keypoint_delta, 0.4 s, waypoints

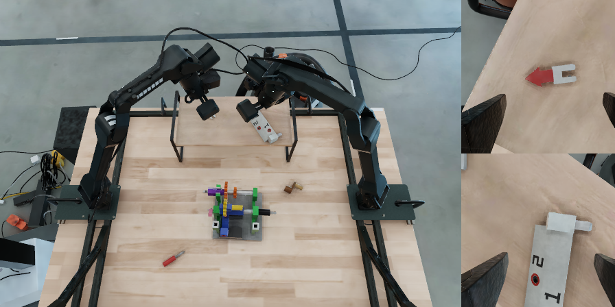R 75 827 552, -24 95 19, 81 9 59, 67. L -110 833 579, 18 98 9, 49 0 -87, 77. Camera 1042, -2 90 43, 100 2 0

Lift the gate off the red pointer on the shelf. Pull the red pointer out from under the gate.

R503501526496499511514501498 L501500499502501496498501504
